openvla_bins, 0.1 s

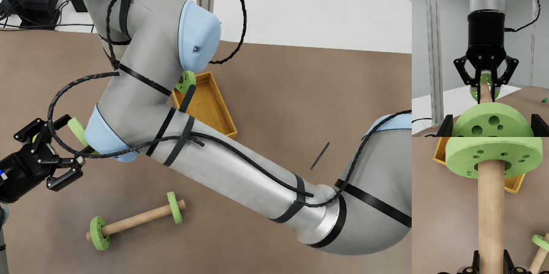R -141 -91 603, -4 39 92, 67 70 -27, 27. L -251 -11 534, 75 -60 28, 66 70 -26, 85. Camera 834, 4 -39 -92

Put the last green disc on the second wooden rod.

128 128 128 128 128 128 23 129 128 128 128 128 128 181
